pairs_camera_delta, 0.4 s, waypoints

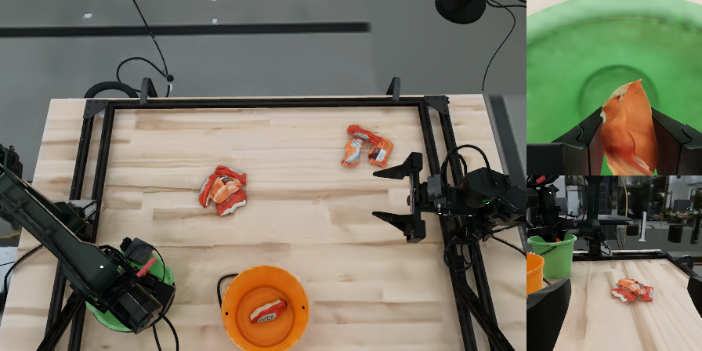R 233 38 892, -100 -9 2, 9 -93 37, 80. L -257 224 922, 6 25 97, 90 40 -16, 23. Camera 1040, 0 -39 -92

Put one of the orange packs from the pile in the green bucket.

R: position x=+0 y=+0 z=+0 | L: position x=-1 y=+8 z=+10 rotation rx=+0.8 ry=+0.1 rz=-0.7 grip=-23
